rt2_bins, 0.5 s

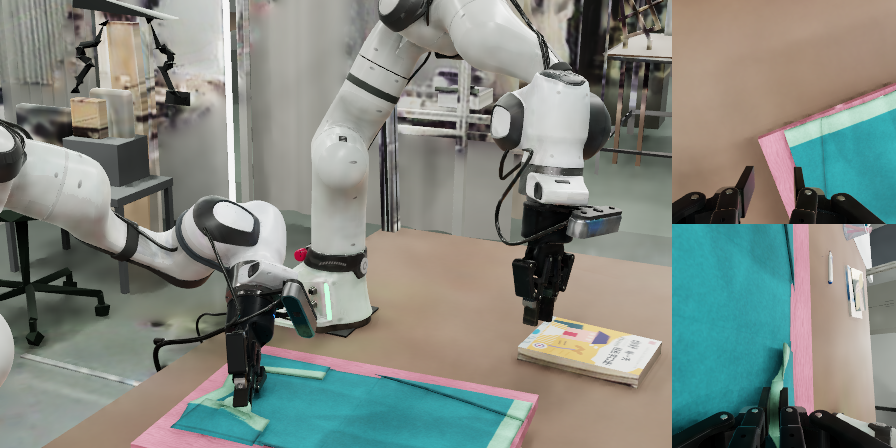R 146 -76 124, 36 -76 -55, 6 -56 82, 12. L 505 179 231, 0 -16 -99, -27 -95 16, 37. Camera 819 -1105 776, -43 85 -30, 89 45 0

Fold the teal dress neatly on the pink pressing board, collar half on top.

0 128 128 128 128 128 128 147 128 128 128 128 128 128 146
